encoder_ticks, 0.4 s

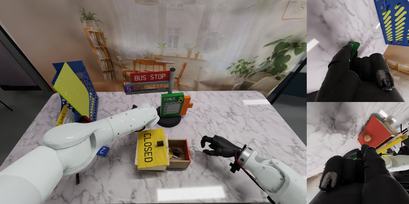R joints -112 -38 82 -94 -21 -32 -1, 356 -242 98, -3 94 -34, -100 0 7, 10, tips 24 -127 192, 22 -149 191, -3 -121 122, 12 -123 89, 27 -118 103. L joints 31 -88 1 -44 59 22 -58, 553 121 32, -18 39 -90, 96 28 -7, 8, tips -4 132 210, -14 146 195, -22 118 121, -8 119 114, 8 117 107. Camera 90 -12 704, 68 0 -73, 0 -100 0
776,1618,2981,983,1806,1683,2042,10,24,-127,192,22,-149,191,-3,-121,122,12,-123,89,27,-118,103,2398,1051,2055,1544,2721,2300,1383,8,-4,132,210,-14,146,195,-22,118,121,-8,119,114,8,117,107

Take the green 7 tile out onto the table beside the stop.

802,1552,2922,1042,1821,1676,2055,0,29,-134,187,23,-144,187,-3,-121,122,12,-123,89,27,-118,103,2397,1048,2056,1549,2720,2299,1382,20,-7,127,212,-16,149,197,-22,118,121,-8,119,114,8,117,107
